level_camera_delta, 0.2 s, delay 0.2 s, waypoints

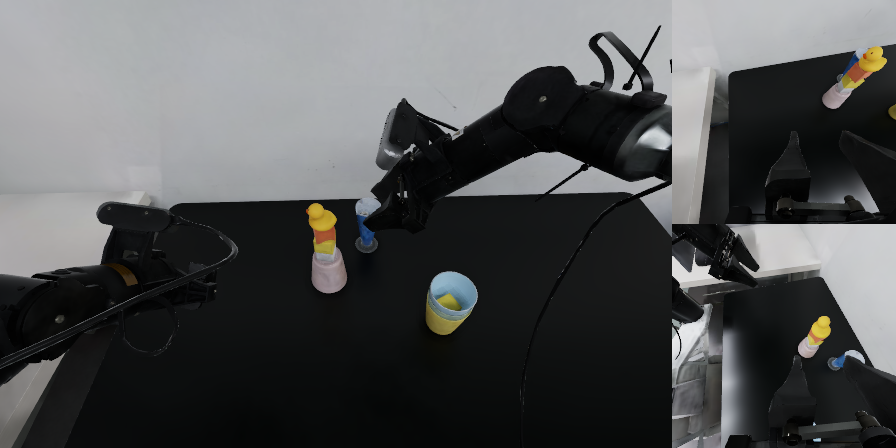R 45 341 329, -65 74 16, 23 -1 97, 52. L -215 393 259, 13 76 64, 98 0 -20, 55. Camera 629, -3 75 66, 100 4 0

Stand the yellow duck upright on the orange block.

R503498495499500500500 L500500501500500500499
